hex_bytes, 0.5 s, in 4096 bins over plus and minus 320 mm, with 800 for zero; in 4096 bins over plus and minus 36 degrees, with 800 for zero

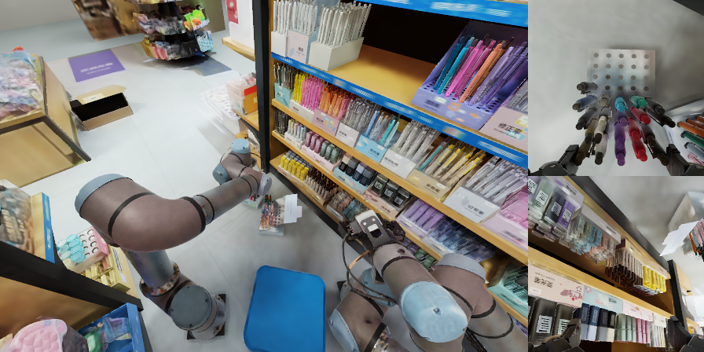R 272 544 305, 5 50 87, -100 5 2, 88. L -107 838 619, 0 100 -1, 90 0 -44, 87. Camera 966, -2 76 65, 100 3 0

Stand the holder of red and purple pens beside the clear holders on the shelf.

800800800800800800000827801802800800800006
